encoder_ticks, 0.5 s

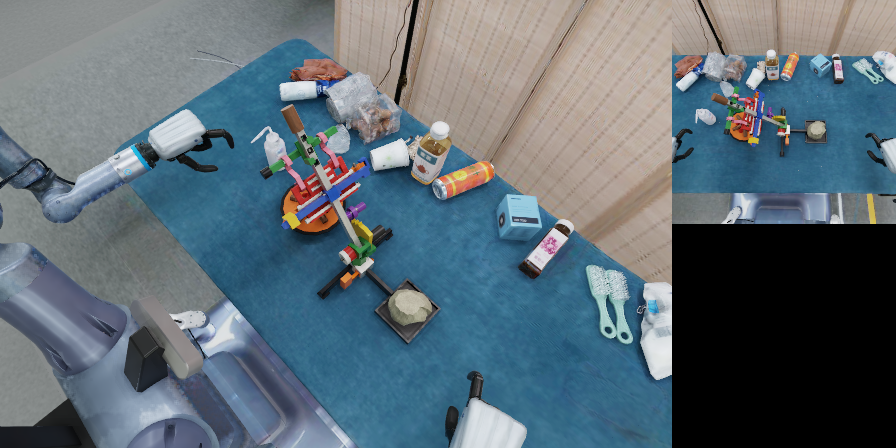R joints 22 -73 -13 -80 -87 98 -1, 357 -330 170, 40 52 -76, 77 26 59, 56, tips -10 90 126, -22 135 145, -24 79 88, -41 80 80, -57 82 66. L joints -12 -71 -1 -99 84 87 15, 356 330 170, 46 -46 -76, 85 -3 53, 53, tips 3 91 130, 19 134 151, 19 78 80, 37 82 73, 54 83 64. Camera 181 -221 850, 32 34 -89, 73 -68 0
2301,1221,1905,1132,1059,3166,2032,56,-10,90,126,-22,135,145,-24,79,88,-41,80,80,-57,82,66,1909,1235,2035,922,3005,3044,2216,53,3,91,130,19,134,151,19,78,80,37,82,73,54,83,64

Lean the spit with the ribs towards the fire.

done
